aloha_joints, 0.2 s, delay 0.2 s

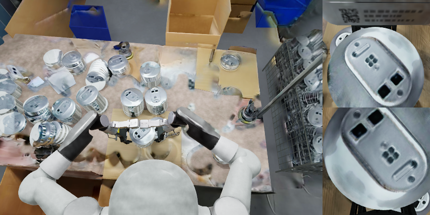R joints 56 28 -67 -90 5 49 64, 400 14 122, -2 43 -90, 100 4 0, 52. L joints -48 53 59 -98 -8 35 -70, 392 165 124, 1 -44 -90, -100 -4 1, 51. Camera 70 -24 1214, 41 1 -91, 0 -100 -1
[-0.845, 0.934, 1.022, -1.706, -0.141, 0.616, -1.218, 0.74, 0.977, 0.482, -1.164, -1.572, 0.083, 0.857, 1.122, 0.75]

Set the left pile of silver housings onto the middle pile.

[-0.992, 0.740, 1.141, -1.552, -0.176, 0.656, -1.178, 0.71, 1.032, 0.540, -1.160, -1.455, 0.106, 0.680, 1.195, 0.71]
